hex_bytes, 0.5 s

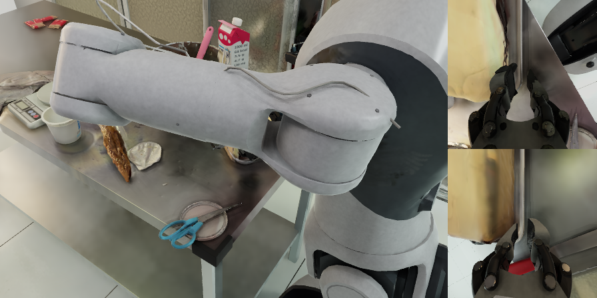R 237 629 969, -47 80 -38, -36 22 91, 15. L 81 632 720, 39 86 33, 37 18 -91, 16. Camera 677, 0 65 76, 100 0 0

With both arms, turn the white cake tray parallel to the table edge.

7D27F6830805809805DE07E37F0833800800800DBE
